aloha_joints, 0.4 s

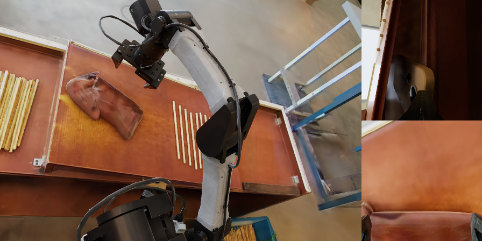R joints 18 131 129 -78 5 54, 465 -98 150, 20 -3 -98, -59 -80 -10, 92. L joints -80 123 30 69 -33 62, 157 -160 18, 66 -67 -34, -41 7 -91, 0. Camera 7 200 728, 40 -53 -75, -26 -85 47
[-1.403, 2.154, 0.532, 1.199, -0.570, 1.089, 0.00, 0.308, 2.284, 2.259, -1.362, 0.089, 0.939, 0.94]

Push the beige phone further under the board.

[-1.395, 2.192, 0.553, 1.240, -0.581, 1.178, 0.00, 0.308, 2.284, 2.259, -1.362, 0.089, 0.939, 0.94]
